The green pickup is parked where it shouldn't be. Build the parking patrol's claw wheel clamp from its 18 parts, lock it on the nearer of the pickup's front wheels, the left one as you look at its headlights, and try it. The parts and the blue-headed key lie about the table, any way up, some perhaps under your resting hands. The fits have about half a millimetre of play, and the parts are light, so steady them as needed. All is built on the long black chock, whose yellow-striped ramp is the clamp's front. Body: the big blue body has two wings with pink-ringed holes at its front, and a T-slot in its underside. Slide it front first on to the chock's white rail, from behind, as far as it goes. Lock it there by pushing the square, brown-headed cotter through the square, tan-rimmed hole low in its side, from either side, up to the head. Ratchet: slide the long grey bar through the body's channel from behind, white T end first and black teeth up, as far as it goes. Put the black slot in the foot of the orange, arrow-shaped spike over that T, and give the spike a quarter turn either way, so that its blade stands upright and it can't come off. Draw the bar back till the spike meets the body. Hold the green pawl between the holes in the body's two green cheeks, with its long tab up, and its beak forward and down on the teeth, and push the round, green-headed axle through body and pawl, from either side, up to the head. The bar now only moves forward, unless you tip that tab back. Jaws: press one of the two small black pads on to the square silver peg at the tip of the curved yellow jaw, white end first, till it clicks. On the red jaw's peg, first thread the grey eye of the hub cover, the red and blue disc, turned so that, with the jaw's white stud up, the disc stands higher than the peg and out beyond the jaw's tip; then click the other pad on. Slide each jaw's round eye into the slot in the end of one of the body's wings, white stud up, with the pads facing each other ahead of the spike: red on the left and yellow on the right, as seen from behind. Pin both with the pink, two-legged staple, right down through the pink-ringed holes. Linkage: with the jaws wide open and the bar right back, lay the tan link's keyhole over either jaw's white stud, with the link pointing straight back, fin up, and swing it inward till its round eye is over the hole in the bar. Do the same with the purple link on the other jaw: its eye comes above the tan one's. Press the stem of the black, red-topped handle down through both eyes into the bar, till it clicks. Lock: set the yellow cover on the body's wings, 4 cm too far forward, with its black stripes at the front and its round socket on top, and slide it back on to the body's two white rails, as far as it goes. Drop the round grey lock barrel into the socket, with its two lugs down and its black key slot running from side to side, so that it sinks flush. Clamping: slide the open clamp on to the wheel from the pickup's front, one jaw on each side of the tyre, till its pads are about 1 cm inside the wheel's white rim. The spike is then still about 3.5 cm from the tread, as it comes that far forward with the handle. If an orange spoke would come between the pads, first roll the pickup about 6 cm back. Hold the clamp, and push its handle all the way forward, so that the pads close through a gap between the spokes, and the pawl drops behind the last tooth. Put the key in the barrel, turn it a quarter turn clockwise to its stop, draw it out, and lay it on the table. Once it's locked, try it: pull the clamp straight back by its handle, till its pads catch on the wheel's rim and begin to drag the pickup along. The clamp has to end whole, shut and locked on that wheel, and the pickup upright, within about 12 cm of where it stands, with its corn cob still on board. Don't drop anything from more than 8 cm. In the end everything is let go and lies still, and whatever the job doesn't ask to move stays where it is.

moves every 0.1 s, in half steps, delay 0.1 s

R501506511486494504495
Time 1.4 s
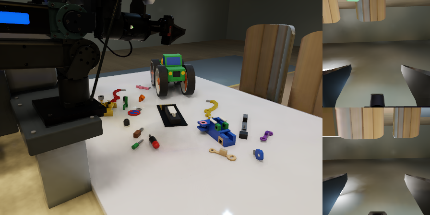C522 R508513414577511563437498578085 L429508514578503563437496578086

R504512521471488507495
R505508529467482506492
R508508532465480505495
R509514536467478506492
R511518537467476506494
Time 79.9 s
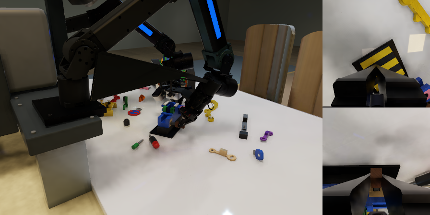C522 R516591433453586519459498409015 L518593473519596480559472425000

R501500498502500501514 L474530494500500510500
R501500498502500501512 L474530494500500510500
R500500500502500501509 L474530494500502510500
L474530494498502512500
L474530494498502512500
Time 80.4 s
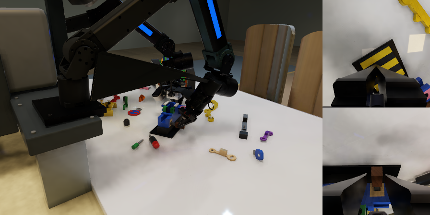C522 R516591433453586520458499409026 L518593473520596480559472425000

L474530494500500510500
R508502493 L474530494500500510500
R516502490 L474530494500502510500
R514502486 L474530494500502510500
R503504487 L474530494498502512500
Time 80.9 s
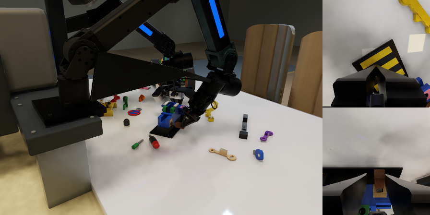C522 R519590433455586521458500409026 L518593473520596480559472425000

R502504488 L474530494498500512500
R504504488 L474530494500500510500
R506504487 L474530494500500510500
R507506485 L474530494500502510500
R503506487 L474530494500502510500
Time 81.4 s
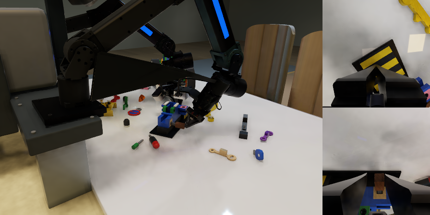C522 R522590432454586522458501409026 L518593473519596480559472425000

R498506490495498503500 L474530494500502510500
R493506492495498503500 L474530494500500510500
R492506491 L474530494498500512500
R492506491 L474530494498502512500
R493506492 L474530494500502510500
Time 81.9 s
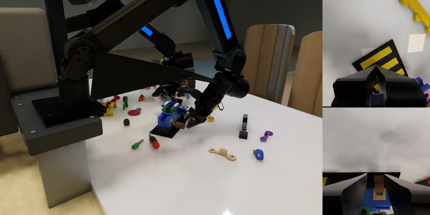C522 R523590431454586522458500409026 L518593473519596480559472425000

R492506491 L474530494500502510500
R493506492 L474530494500500510500
R493506492 L474530494500500510500
R493506492 L474530494500502510500
R493506492 L474530494500502510500
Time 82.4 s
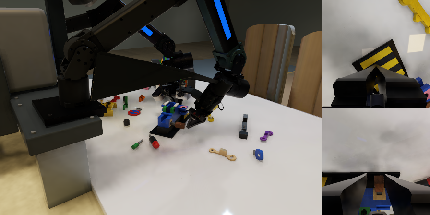C522 R523590431454586522458500409026 L518593473520596480559472425000

R493506492 L474530494498502512500
R494504495 L474530494498500512500
R497502497 L474530494500500510500
L474530494500502510500
L474530494500502510500
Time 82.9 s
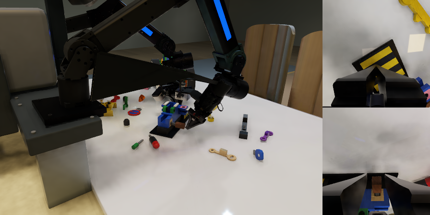C522 R523590431453586520458498409026 L518593473519596480559472425000

L474530494500502510500
L474530494500500510500
R498502499500500500473 L474530494500500510500
R498500499500500500473 L474530494500502510500
R498500499500500500487 L474530494498502512500
L474530494498502512500
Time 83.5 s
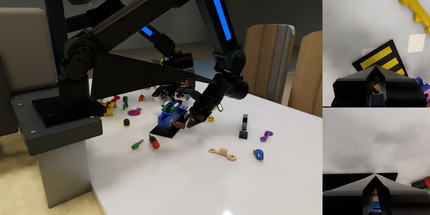C522 R522591430453586520458498409000 L518593473520596480559472425000

L474530494500500510500
L474530494500500510500
R495500503 L474530494500500510500
R489500507 L474530494500502510500
R486498511 L474530494500502510500
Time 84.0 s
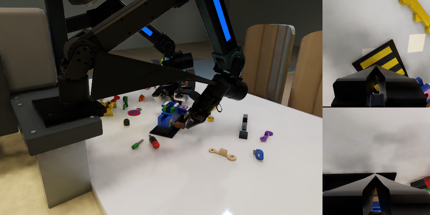C522 R521591430452586519459497409000 L518593473520596480559472425000

R489496514 L474530494498502512500
R490498512 L474530494498500512500
R491498511 L474530494500500510500
R491496511 L474530494500502510500
R490494512 L474530494500502510500
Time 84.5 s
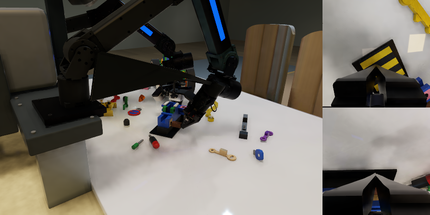C522 R517591431452586518459497409000 L518593473519596480559472425000

R491494514 L474530494500502510500
R497496510 L474530494498500512500
R495496509 L474530494498500512500
R497494510 L474530494500502510500
R497494510 L474530494500502510500
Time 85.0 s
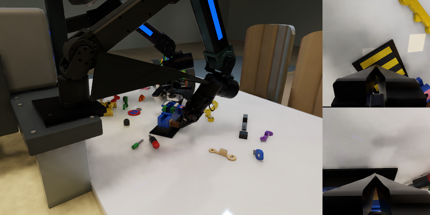C522 R517591432453587518459497409000 L518593473519596480560472425000

R495494509 L474530494500500510500
R495494509 L474530494500500510500
R497494510 L474530494500502510500
R497494510 L474530494500502510500
R495494509 L474530494500502510500
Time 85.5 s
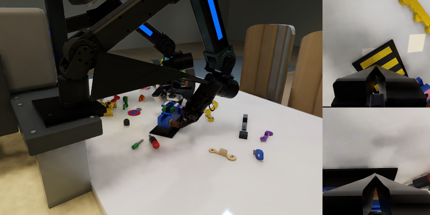C522 R517591432453587518459497409000 L518593473520596480559472425000

R497494510 L474530494500500510500
R495494509 L474530494498500512500
R495494509 L474530494498502512500
R497494510 L474530494500502510500
R497494510 L474530494500500510500
R495494509 L474530494500500510500
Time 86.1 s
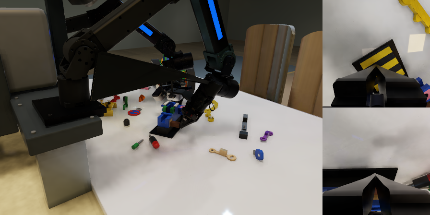C522 R517591432453587518459497409000 L518593473519596480559472425000

R509474502500504500500 L474530494500502510500
R522452495496508499500 L474530494500502510500
R538458495487520497514 L474530494500502510500
R548480495479532494509 L474530494498500512500
R549496496477538494509 L474530494498500512500
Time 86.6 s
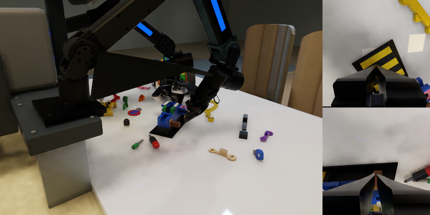C522 R522586432456588517453494412006 L518593473520596480559472425000

R548500498478540495500 L474530494500502510500
R547502496478540495508 L474530494500502510500
R548502495479542494507 L474530494500500510500
R549500496482542493509 L474530494500500510500
R548500498482542493507 L474530494500502510500
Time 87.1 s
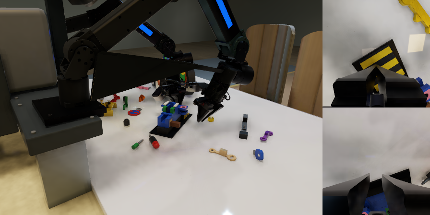C522 R533585431466593514429484432019 L518593473520596480559472425000

R547498496482542493509 L474530494500502510500
R548498495483542492506 L474530494498502512500
R548496495485542493509 L474530494498500512500
R548496495486544491507 L474530494500500510500
R546496494486544491509 L474530494500502510500
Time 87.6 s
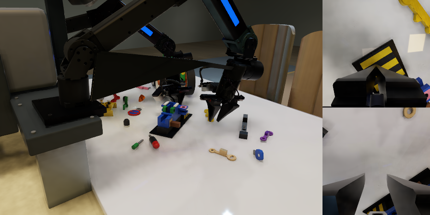C522 R544585431476597510410482460033 L518593473519596480559472425000

R548496495488544490506 L474530494500502510500
R548496495488544490500 L474530494500502510500
R549494493489544488500 L474530494500500510500
R548494492490544490500 L474530494500500510500
R548492492492544488500 L474530494498502512500
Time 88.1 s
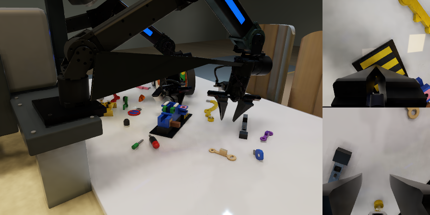C522 R555583429487599506401487492040 L518593473520596480559472425000

R548492492492544488500 L474530494498502512500
R548492492493544487500 L474530494500502510500
R545502492494542488500 L474530494500500510500
R541512494496536489500 L474530494500500510500
R531514497498528490500 L474530494500502510500
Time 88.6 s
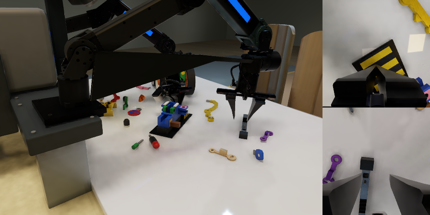C522 R564582427496600501403496524040 L518593473519596480559472425000

R521516499501516493500 L474530494500502510500
R516516503502508494500 L474530494500502510500
R515518504 L474530494498500512500
R512516504 L474530494498500512500
R512516504 L474530494500502510500
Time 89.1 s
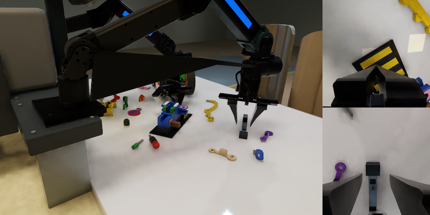C522 R566586426498600500406498533040 L518593473519596480559472425000

R512516504 L474530494500502510500
R510516503 L474530494500502510500
R510508503 L474530494500500510500
R512504504 L474530494500500510500
R510502503 L474530494500502510500
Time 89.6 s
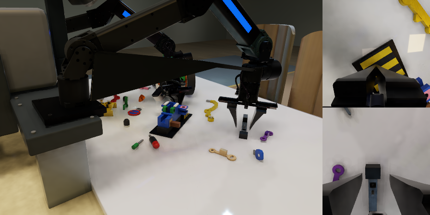C522 R566589426498600500406498533040 L518593473520596480559472425000

R510502503 L474530494500502510500
R510502503 L474530494498502512500
R510502503 L474530494498500512500
R510502503 L474530494500500510500
R510502503 L474530494500502510500
R510500503 L474530494500502510500
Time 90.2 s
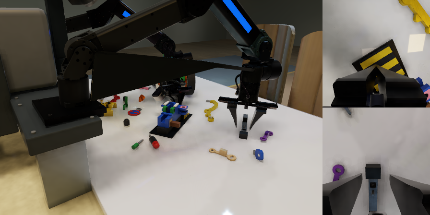C522 R566589426498600500406498533040 L518593473519596480559472425000

R510502503 L474530494500502510500
R509500502 L474530494498500512500
R509500502 L474530494500500510500
R507500503 L474530494500502510500
R506500502 L474530494500502510500
R506500502 L474530494498502512500
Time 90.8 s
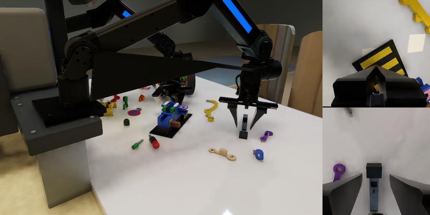C522 R566589426498600500406498533040 L518593473520596480559472425000

R506500502 L474530494498500512500
R506500502 L474530494500500510500
R507500501 L474530494500502510500
R507500501 L474530494500502510500
R506500502 L474530494500502510500
